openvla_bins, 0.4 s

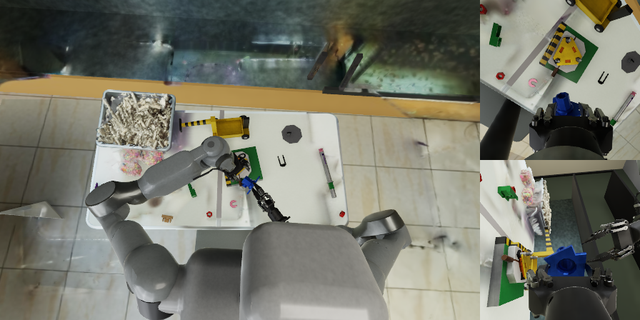R 57 110 1227, -59 -78 24, 8 -35 -93, 75. L 15 59 1180, 29 29 91, 72 -70 -1, 49. Camera 1388, 1 -31 -95

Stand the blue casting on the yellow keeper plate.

128 115 97 96 46 142 100 117 125 88 202 179 155 141
